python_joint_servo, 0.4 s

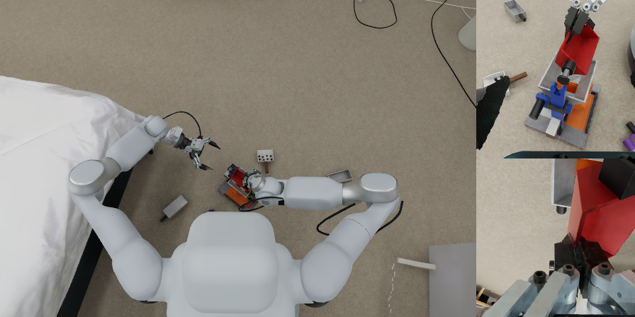R joints 13 46 -80 118 -96 34 -41, 415 -41 256, 47 27 -84, -76 61 -22, 3. L joints -18 -48 77 -64 -59 -23 70, 460 81 328, -26 -83 -49, -95 30 1, 101. Camera 43 -14 1495, 34 0 -94, 1 -100 0
right.servo_j([0.228, 0.805, -1.403, 2.058, -1.682, 0.601, -0.722])
right.gripper.move(0.003)
left.servo_j([-0.311, -0.839, 1.338, -1.122, -1.027, -0.408, 1.219])
left.gripper.move(0.101)

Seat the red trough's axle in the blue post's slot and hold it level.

right.servo_j([0.274, 0.827, -1.488, 2.026, -1.711, 0.546, -0.716])
right.gripper.move(0.000)
left.servo_j([-0.324, -0.841, 1.363, -1.124, -1.043, -0.417, 1.211])
